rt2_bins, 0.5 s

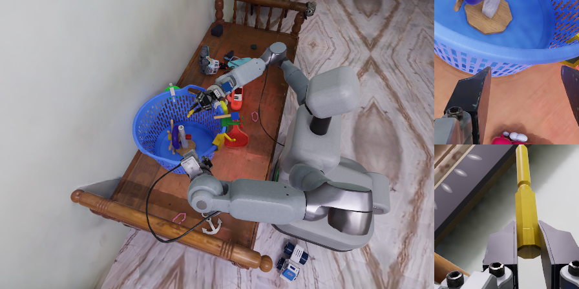R 524 113 462, 22 93 29, 65 -36 67, 13. L 434 296 407, 36 -60 -71, -66 -70 26, 43. Camera 241 638 1180, 16 -49 -86, -95 -31 0

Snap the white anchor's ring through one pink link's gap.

0 128 128 128 128 128 128 255 118 145 85 152 141 125 145
